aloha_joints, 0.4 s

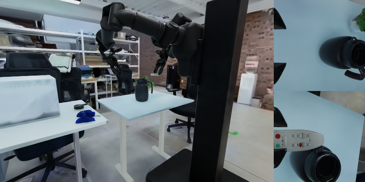R joints -43 -49 38 -124 -4 49 87, 393 -93 250, -11 54 -84, 98 20 0, 39. L joints 44 111 34 -101 49 14 -59, 447 303 258, 5 -50 -87, -99 -11 0, 62. Camera -569 879 354, 78 -59 -20, -60 -80 0
[0.764, 1.945, 0.598, -1.762, 0.854, 0.252, -1.033, 0.58, -0.758, -0.860, 0.669, -2.164, -0.072, 0.855, 1.510, 0.36]

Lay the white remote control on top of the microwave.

[0.713, 1.866, 0.624, -1.890, 0.952, 0.357, -0.942, 0.57, -0.906, -0.678, 0.799, -2.063, -0.017, 0.928, 1.514, 0.22]
